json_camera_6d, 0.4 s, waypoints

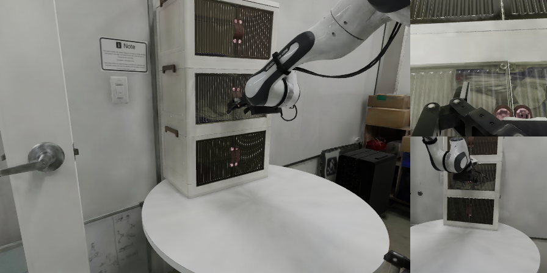R 135 -102 1027, -37 44 82, -88 9 -46, 87. Camera 486, 0 -97 -23
{"arm": {"position": [0.135, -0.102, 1.027], "rotation": [0.279, 0.892, -0.355, -0.884, 0.095, -0.457], "gripper": 0.087}}

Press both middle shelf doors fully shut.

{"arm": {"position": [0.128, -0.104, 1.032], "rotation": [0.324, 0.885, -0.335, -0.852, 0.120, -0.509], "gripper": 0.087}}
